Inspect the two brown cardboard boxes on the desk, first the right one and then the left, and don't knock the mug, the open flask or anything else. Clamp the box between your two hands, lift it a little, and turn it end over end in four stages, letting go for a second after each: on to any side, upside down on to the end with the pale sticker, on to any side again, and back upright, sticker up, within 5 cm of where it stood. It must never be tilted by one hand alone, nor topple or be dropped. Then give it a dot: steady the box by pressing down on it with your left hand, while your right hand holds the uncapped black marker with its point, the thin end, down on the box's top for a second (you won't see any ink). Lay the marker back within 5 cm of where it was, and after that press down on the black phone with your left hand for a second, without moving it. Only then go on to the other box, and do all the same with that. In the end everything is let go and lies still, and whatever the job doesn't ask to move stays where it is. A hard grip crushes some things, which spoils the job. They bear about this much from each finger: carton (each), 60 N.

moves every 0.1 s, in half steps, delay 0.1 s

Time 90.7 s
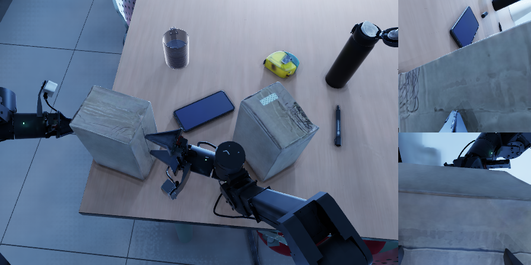C562 R472658326405497531502400497084 L435660340587541528549421464000

R477500492498496500500 L535494485489506487500
R481484490 L535474485490506485500
R483468490502496502500 L533454489494506484500
R483458492489496507500 L531446491497506486500
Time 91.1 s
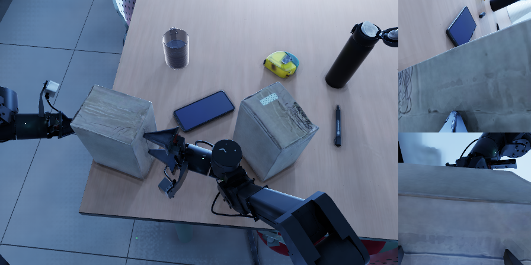C562 R471658327405498531501400498084 L436659340587540529549420464000

R483452492477494510500 L533442493497506486500
R485462493459494514500 L533452493495506486500
R487470493447492517500 L535460493494506484500
R487478493438492520500 L537470492494506484500
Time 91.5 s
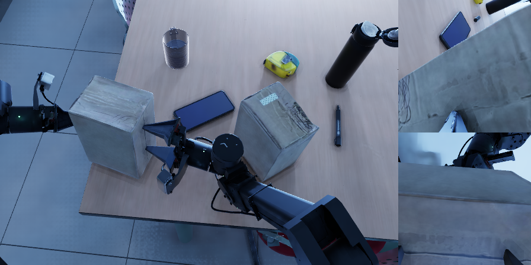C562 R471652328405498532507401514084 L436652341587540529549421464000

R489484495432492523500 L538474494495506486500
R487492495428492525500 L538484496497506486500
R488500497424492525500 L538492496497508486500
R487512495422490526500 L536508497497508486500
